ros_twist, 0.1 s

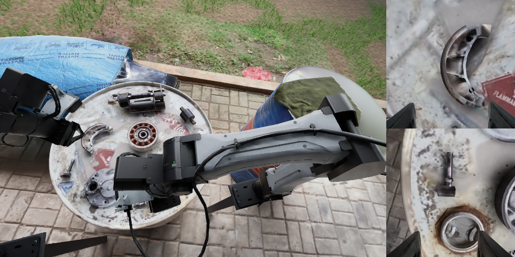R 53 -35 103, -2 22 -98, 100 7 0, 46. L 291 182 104, 32 -22 -92, -58 -82 0, 60. Camera -30 -51 613, 44 -23 -87, -25 -96 12

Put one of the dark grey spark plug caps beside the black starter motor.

right_twist: {linear: {x: -0.005, y: 0.024, z: -0.058}, angular: {x: -0.02, y: 0.00, z: -0.03}}
right_gripper: {position: 0.045}
left_twist: {linear: {x: 0.000, y: 0.000, z: 0.000}, angular: {x: 0.00, y: 0.00, z: 0.00}}
left_gripper: {position: 0.059}
